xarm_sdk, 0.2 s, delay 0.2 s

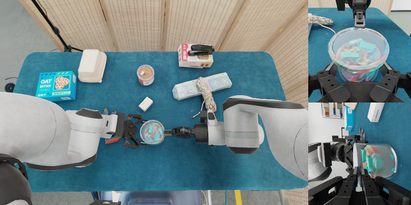R 409 -41 93, -1 96 -28, 0 -28 -96, 5. L 411 48 47, 1 -89 -45, -100 -2 0, 81. Camera 281 9 759, 36 2 -93, 8 -100 0
right.set_servo_cartesian([409.2, -40.9, 93.5, -106.1, 0.1, 0.8])
right.set_gripper_position(47)
left.set_servo_cartesian([410.8, 47.6, 46.8, 179.4, -63.0, -88.6])
left.set_gripper_position(806)

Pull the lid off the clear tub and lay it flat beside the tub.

right.set_servo_cartesian([409.2, -50.1, 111.9, -106.6, 0.0, 0.6])
right.set_gripper_position(0)
left.set_servo_cartesian([409.6, 48.0, 44.9, 179.3, -62.0, -88.5])
left.set_gripper_position(850)
